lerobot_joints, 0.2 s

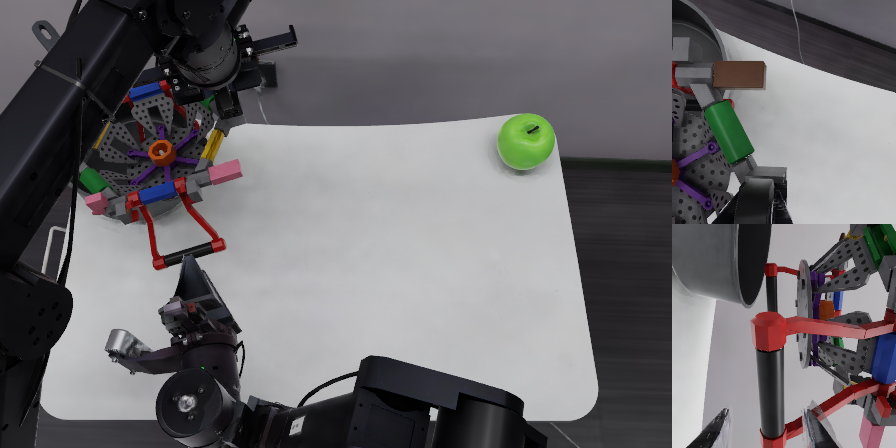R joints 75 132 65 57 61 -91, 280 134 145, 97 22 -11, 8 17 98, 35. L joints -29 126 139 -82 -14 -43, 453 101 267, 38 3 -92, 26 -96 8, 12. Camera 19 -13 841, 42 -2 -91, 0 -100 2
{"right_j1.pos": 74.9, "right_j2.pos": 132.0, "right_j3.pos": 64.8, "right_j4.pos": 57.5, "right_j5.pos": 61.2, "right_j6.pos": -90.7, "right_grip.pos": 40, "left_j1.pos": -29.5, "left_j2.pos": 125.7, "left_j3.pos": 139.3, "left_j4.pos": -81.7, "left_j5.pos": -14.1, "left_j6.pos": -42.9, "left_grip.pos": 14}

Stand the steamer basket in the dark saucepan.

{"right_j1.pos": 73.8, "right_j2.pos": 132.6, "right_j3.pos": 65.8, "right_j4.pos": 57.7, "right_j5.pos": 58.7, "right_j6.pos": -91.7, "right_grip.pos": 41, "left_j1.pos": -29.5, "left_j2.pos": 125.7, "left_j3.pos": 139.3, "left_j4.pos": -81.7, "left_j5.pos": -14.1, "left_j6.pos": -42.9, "left_grip.pos": 0}
